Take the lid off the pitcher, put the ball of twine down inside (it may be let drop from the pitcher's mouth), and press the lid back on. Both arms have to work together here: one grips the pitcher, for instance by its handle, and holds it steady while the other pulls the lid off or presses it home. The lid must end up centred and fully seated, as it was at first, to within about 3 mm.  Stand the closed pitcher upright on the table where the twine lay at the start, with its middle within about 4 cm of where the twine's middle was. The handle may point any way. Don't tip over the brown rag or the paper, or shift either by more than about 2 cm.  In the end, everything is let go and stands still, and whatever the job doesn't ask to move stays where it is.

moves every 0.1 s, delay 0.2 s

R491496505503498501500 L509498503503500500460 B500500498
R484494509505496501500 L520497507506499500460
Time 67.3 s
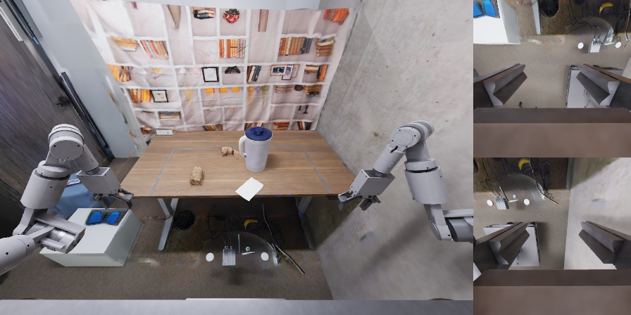C539 R619649351501600499600499500076e652613313 L376648350498600499600502499075e350616313 E500539

R471489517510493502500 L536496512510499501466e508497508
R461485523514491502500e493492514 L546494516514498501486e512495512
R454483526516490503500e493490517 L552492519516499501500
R452481528516489503500 L557491521517499501500
R450480529517489503500 L560491521518498501500
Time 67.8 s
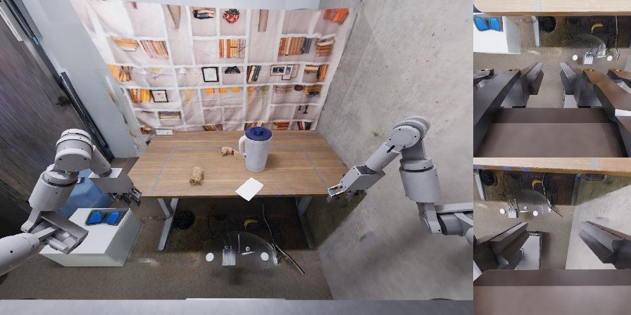C539 R602642361495598520599503512075e647612318 L394646357496598518600504504029e359617315 E500539

R450480529517489503500 L560491520518498501500
R451480529517489503500 L561491518517497500500e544504502
R451479529517489503500e487498509 L559490520517498501500e532496506
R451478528514491503500e481495514 L558489521518499501500
R452477528510493502500 L559489520518498501500
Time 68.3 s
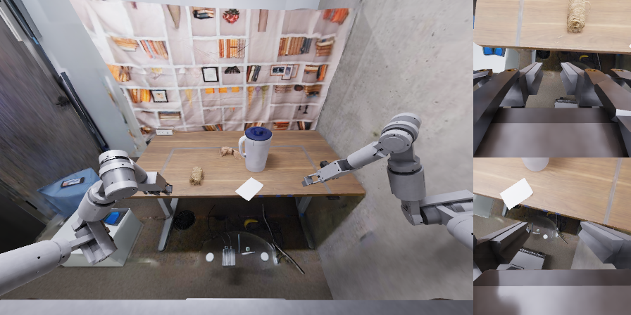C539 R575630376482586547595503532075e637610325 L424642368492587548599504509029e385622318 E500539

R452476528507494502500 L559490519518498501500
R453474527505495502500 L560489520518498501500
R453473527505496501500 L559488520518498501500
R452473527505496501500e455487518 L559487519518498501500
R453473527504496501500e455488514 L559488519518498501500
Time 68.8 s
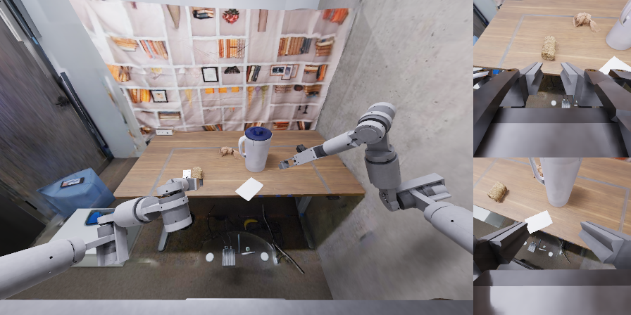C539 R549616391472578556591502542075e622605334 L454637379487567573599502515029e404619319 E500539

R453473527504496502500 L560488519518499502500
R455474525505496502500 L557488517516499502500
R459477523504497501500 L553487516515498501500
R469483518503498500500e465493501 L541489511512499500500e534480500
R478488513502498500500e469499497 L530491507509500500500e524481502
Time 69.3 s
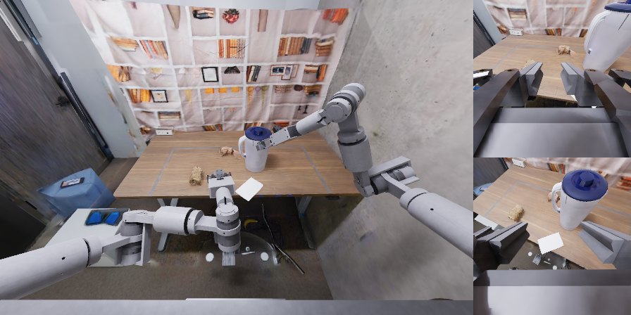C539 R526601405465572560588502548075e603598341 L482633390482542589598499521029e423614318 E500539

R489496505 L515494504505500501500
R498501501 L507497500
R501503500 L503498499
R501503500 L502497499
R501503500 L502497498
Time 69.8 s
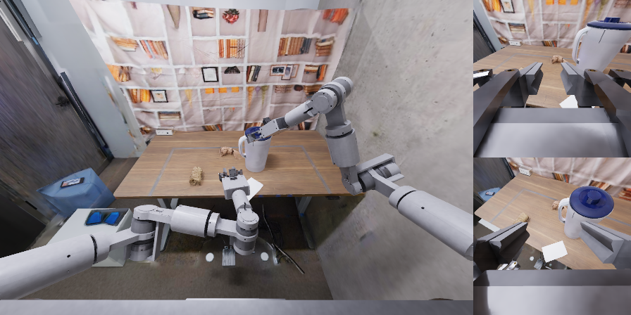C539 R519598408463570561587502550075e594596341 L489631392481535592598498521029e432609317 E500539

R501502500 L502498498
L502498499
hold
hold
hold
B504497501
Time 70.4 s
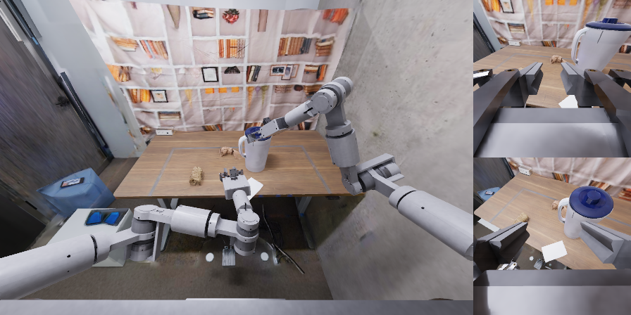C539 R520598408464570561587502550075e595596342 L490631392482535592598498520029e432609318 E500539

B508494501
B512492502
B515490502
B516489502
B517488503
B517488503
B517488503
B517488503
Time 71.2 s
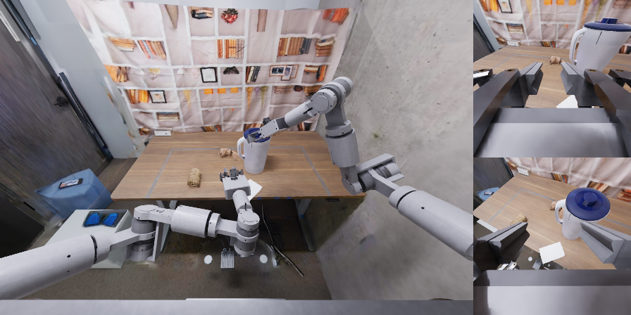C539 R523597407464570561587502550075e598595340 L493630391482535592598498520029e435608316 E500539

B516488503
B516488503
B516488503
B517488503
B517488503
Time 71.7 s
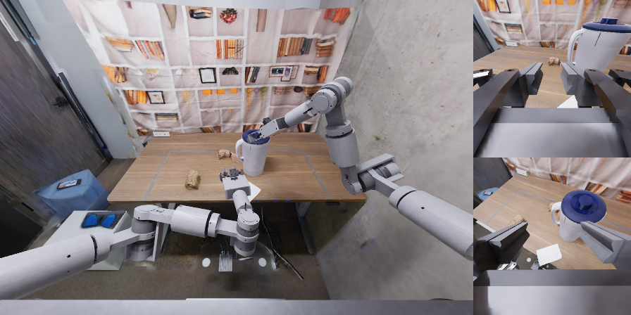C539 R520597407464570561587502550075e595595340 L490630391482535592598498520029e432608316 E500539

B517488503
B517489503
B517489503
B517489502
B516488503
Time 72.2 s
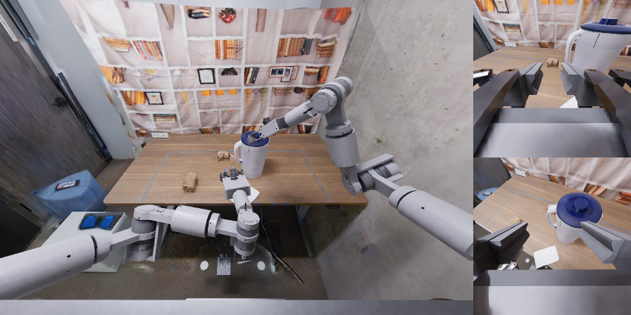C540 R523601404463570561586502550075e598599337 L494634388481535592598498521029e436611313 E500539

B516488503
B516488503
B517488503
B517488503
B517488503
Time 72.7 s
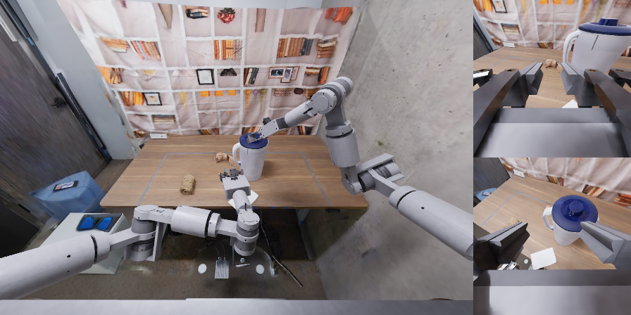C540 R520603405464570562587502549075e594601337 L490635389483535592598498519029e431613315 E500539

B517488503
B517488503
B517488503
B516488503
B516488503
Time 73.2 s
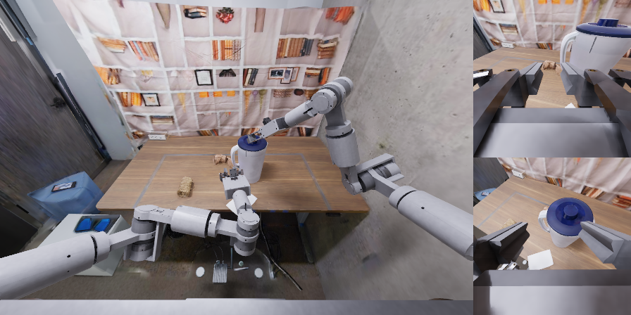C540 R523601404463570561586502551075e598599337 L493634387481535592598498521029e436612312 E500539

B516488502
B517489502
B517489503
B517489503
B517488503
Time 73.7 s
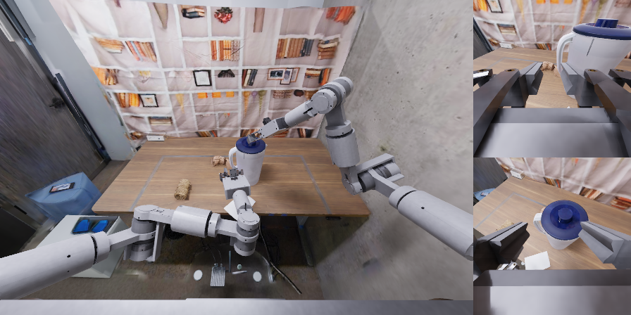C539 R524597406464570561587502550075e598595339 L494630390482535592598498520029e436608316 E500539

B517488503
B516488503
B512491502
B508494501
B505497501
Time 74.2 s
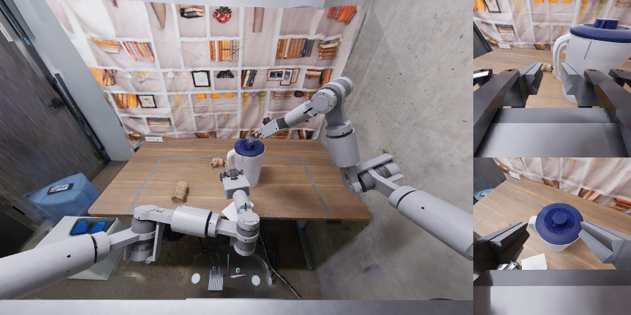C539 R522594407464570561587502549075e596592339 L492627391482535592598498520029e434604316 E500539

hold
hold
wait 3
L498504511500501500505
L497507522500502500505
L495509531500502500500
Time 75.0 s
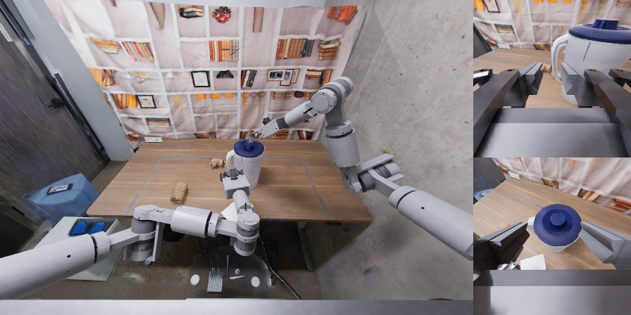C539 R525603403464570562587502549075e599601335 L495636388483535592598498518030e435613314 E500539

L495510536500503499500
L495509531e488489516
L496508524e494488514
L497506521
L497506519
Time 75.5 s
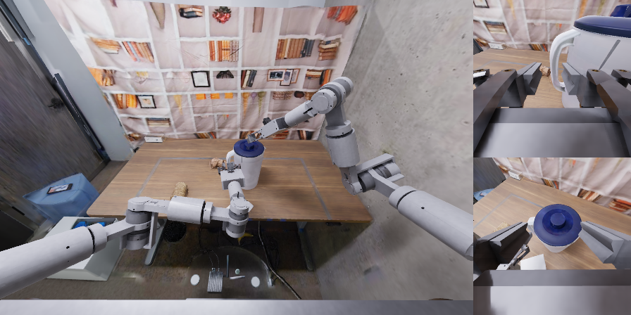C539 R525603403464570562587502549075e599601335 L493641404487535593599497515033e430611319 E500539

L497506518
L497506518
L499504512500500500467
L500501505500500500467e501492505
L499500506500500500478e501490507
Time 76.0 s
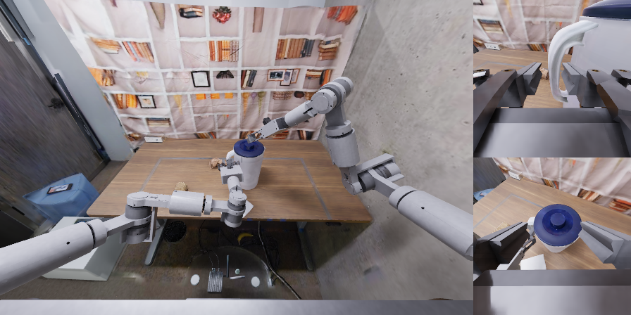C539 R525603403464570562587502549075e599601335 L492644412487535593599497515022e429609322 E500539

L498500510500500501484
L498499507500500501484
L499500502500500500484
hold
hold
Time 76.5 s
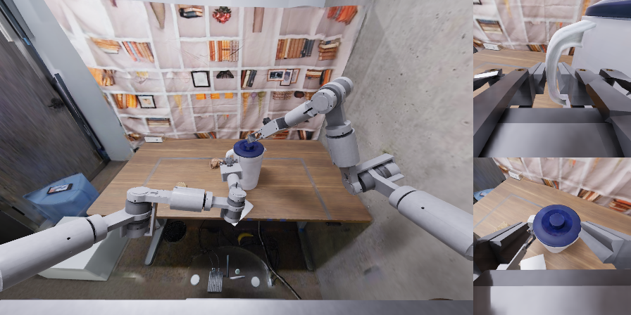C539 R525603403464570562587502549075e599602335 L492644415487535593599497515016e429606323 E500539

R497507507500500500483
R495513513500500500483
R493521521500500500488
R491527527e489515489
R492525523e486515488
R492520517
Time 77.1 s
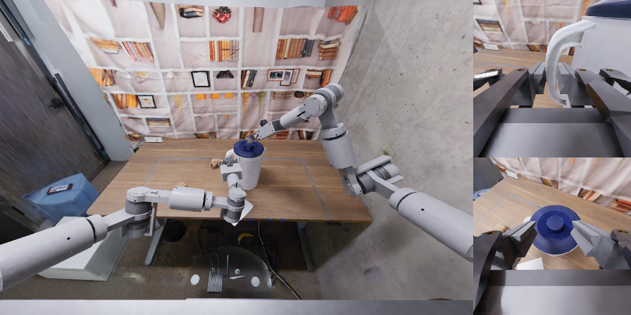C539 R523611412465570562587500549057e599604333 L492644415487535593599497515016e429606323 E500539

R493515514
R494513512
R494512510e489506493
R494512510e487507492
R495507505500500500460
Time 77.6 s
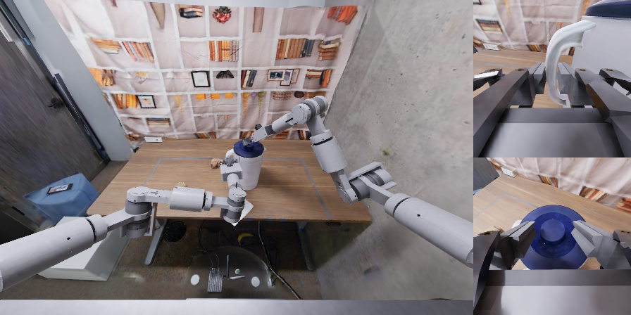C539 R520619419465570562587501549057e595608330 L492644415487535593599497515016e429606323 E500539

R499502501501500500460
R500500499500500500460
R500500500500500500460
R500499500500500500460
R500500500500500500460
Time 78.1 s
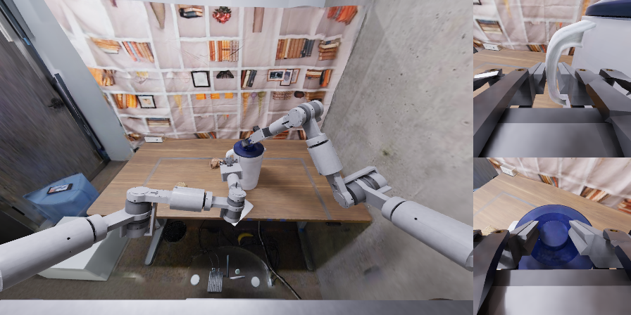C539 R518621420465570562587500549047e592609329 L492644415487535593599497515016e429606323 E500539

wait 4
R500491500
R500482500
R500476500
R499474500
R499475501e485488503
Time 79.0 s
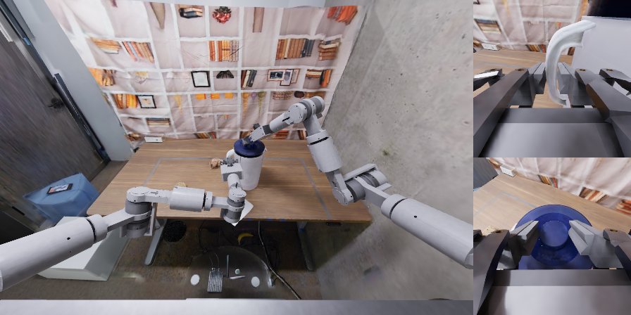C539 R519616420465570562587500549047e590606330 L492644415488535593599497515016e429606323 E500539

R500476501e483489501
R499487499
R499496500
hold
hold
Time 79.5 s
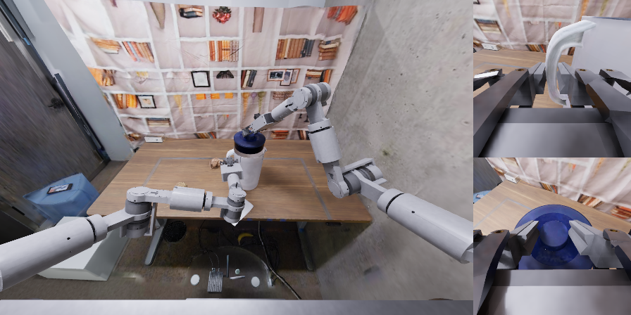C539 R519607420465570562587501549047e586601332 L492644415488535593599497515016e429606324 E500539

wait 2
R510500500500504500490 L499499500500500500514
R519500499500507500490 L499500500500500500513
R529499499500511500490 L498500500500503500512
R537499499500515500490e499508495 L499500499500507500500
R541499499500516499490e497508494 L499496490500505500500
R540500498500516500490 L500493480
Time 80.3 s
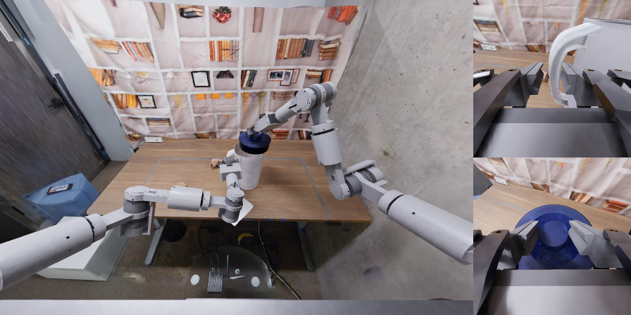C539 R530606420475570567594500534047e587603331 L491643415491535593599497510027e426606325 E500539

R541499499500516500490 L497492474498500500500e496498503
R540500498500516500490 L492493472496500500500e493497505
R541499499500516500490 L471501476487500498500
R540499499500516499490 L453508479479500497500
R532499499500513499490e496502497 L440514486475500497540
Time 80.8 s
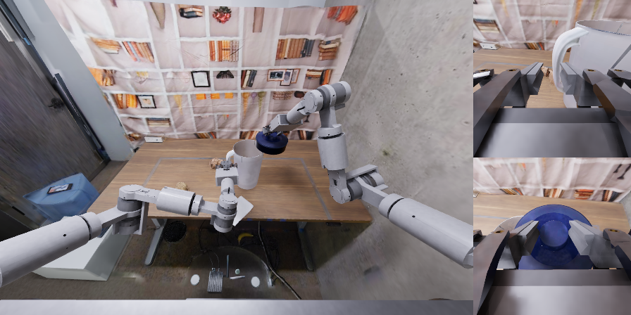C539 R551606419496571571600501505047e588605330 L488641402494543590600497508027e416607328 E500539

R524499499500510500490e494503496 L439519488473500497540
R512500499500505501490 L437521492473500496536
R503500500 L438522493473500496516
L437523494473500497505
L439522494473500496500
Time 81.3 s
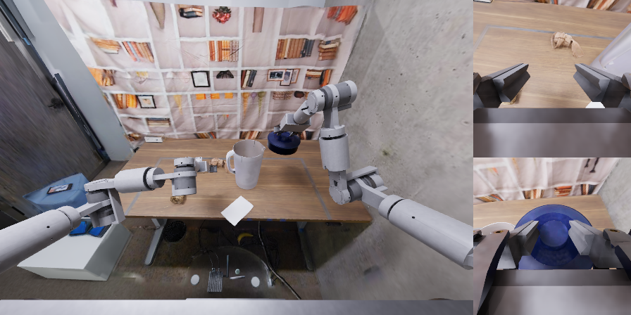C539 R562606419507571570599501490047e588606329 L455651396498581559600497509072e389605333 E500539

Re492503495 L442521494475499496500e463493497
Re490503495 L445519494476499497500e472493498
L459515495482500498500
L470510497487499498500
L486504498494500499500
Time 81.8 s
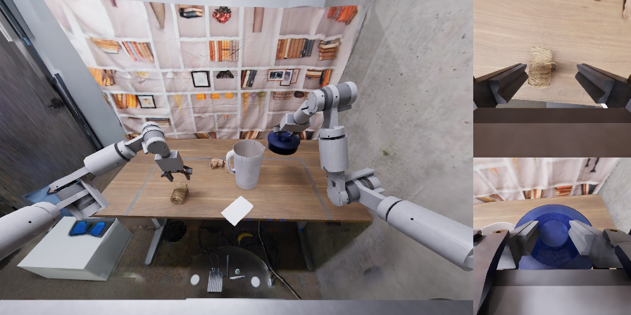C539 R562606419506571570599501490047e586606328 L426662393502598519599496510072e371601333 E500539

L496500500
hold
hold
hold
hold
